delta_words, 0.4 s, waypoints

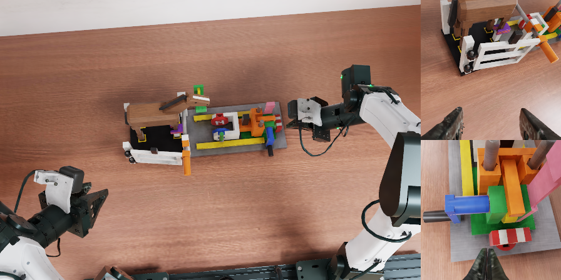R 221 830 332, -68 73 9, 2 -10 99, 0. L -227 706 138, 45 60 66, 89 -27 -37, 40. Camera 910, 1 94 33, 100 -1 0

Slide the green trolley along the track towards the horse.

R left 21 down 17 away 13 tipaway 1 ccw 4 tipright 3 L left 15 up 11 near 6 tipaway 11 tipleft 5 open 1
